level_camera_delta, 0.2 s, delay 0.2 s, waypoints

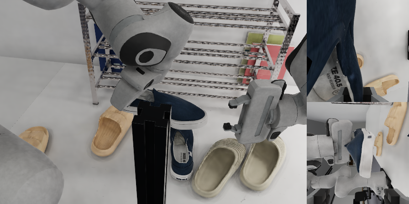R 200 472 513, -99 0 -15, 0 100 0, 66. L -63 466 570, -43 90 8, -46 -15 -87, 11. Camera 704, 0 64 77, 100 0 0

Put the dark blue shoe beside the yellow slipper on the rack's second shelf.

R501499500500500499499 L510487498499509502489
